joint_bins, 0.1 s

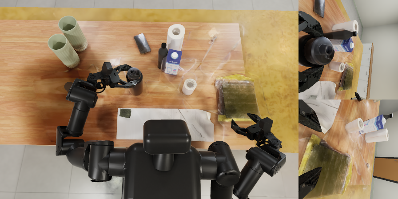R joints 35 -8 -58 -138 -4 43 73, 265 -442 136, 75 31 -59, 36 -93 -3, 95. L joints -11 42 2 -126 30 51 -53, 462 127 232, 38 -84 -40, -91 -42 3, 73. Camera 6 41 1210, 30 1 -95, 2 -100 -1

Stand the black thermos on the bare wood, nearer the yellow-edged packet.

128 128 128 128 128 128 128 255 128 128 128 127 128 129 128 139
